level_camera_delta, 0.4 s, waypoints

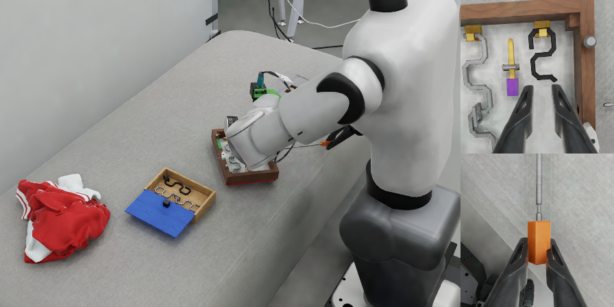R 233 892 1115, -60 80 -7, -25 -10 96, 12. L 60 852 1083, -17 83 53, 98 8 19, 13. Camera 895, 0 64 77, 100 -1 0

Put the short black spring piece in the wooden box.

R500500500500500500488 L492527506504491500499
